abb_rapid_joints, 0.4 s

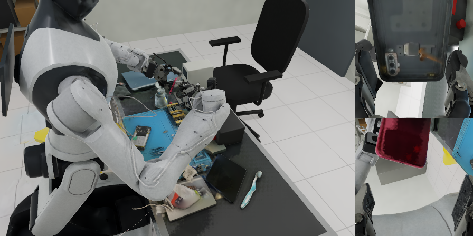R joints -47 -58 56 -97 23 28 76, 365 -2 258, -17 92 -35, 5 -35 -94, 90. L joints 84 -29 -61 -110 104 -2 25, 407 152 205, 56 -82 -13, -47 -19 -86, 76. Camera 64 -855 909, 25 71 -66, 95 -33 0
T_ROB_R: MoveAbsJ [-46.7,-57.9,56.3,-97.1,23.0,27.8,75.7], vmax, fine, tool0;
T_ROB_R: g_MoveTo 90.3;
T_ROB_L: MoveAbsJ [83.6,-28.9,-61.0,-109.7,104.2,-1.7,24.6], vmax, fine, tool0;
T_ROB_L: g_MoveTo 76.0;

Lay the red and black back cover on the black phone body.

T_ROB_R: MoveAbsJ [-47.2,-68.1,51.3,-83.6,32.0,23.9,78.3], vmax, fine, tool0;
T_ROB_R: g_MoveTo 88.6;
T_ROB_L: MoveAbsJ [85.5,-29.1,-60.7,-106.0,114.2,15.5,43.0], vmax, fine, tool0;
T_ROB_L: g_MoveTo 65.5;
